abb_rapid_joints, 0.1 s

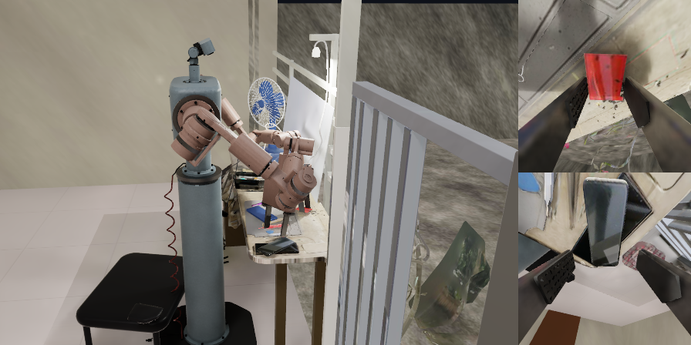R joints -40 70 32 -107 63 121 38, 271 -256 92, -14 -10 -98, 58 -81 0, 78. L joints -125 -102 155 -77 -23 92 154, 461 64 24, 13 -11 -99, 66 75 0, 45. Camera 1 -1767 875, 13 93 -34, 99 -14 0
T_ROB_R: MoveAbsJ [-39.7,70.4,32.0,-107.3,63.1,121.3,37.6], vmax, fine, tool0;
T_ROB_R: g_MoveTo 77.9;
T_ROB_L: MoveAbsJ [-125.0,-101.7,154.9,-76.5,-22.9,92.3,154.0], vmax, fine, tool0;
T_ROB_L: g_MoveTo 45.0;

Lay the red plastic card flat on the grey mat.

T_ROB_R: g_MoveTo 78.5;
T_ROB_L: MoveAbsJ [-126.5,-101.0,154.2,-83.2,-24.5,98.4,152.0], vmax, fine, tool0;
T_ROB_L: g_MoveTo 40.6;
